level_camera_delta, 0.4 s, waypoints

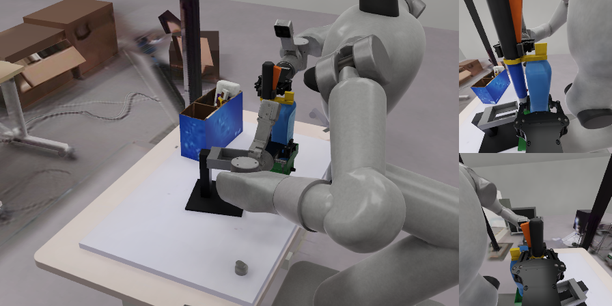R 96 557 1154, -39 0 -92, -92 1 39, 29. L 129 677 1110, 38 17 91, 92 0 -39, 47. Camera 935, 0 54 84, 100 0 0

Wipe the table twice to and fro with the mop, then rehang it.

R502486518500500502471 L503488519501500500456
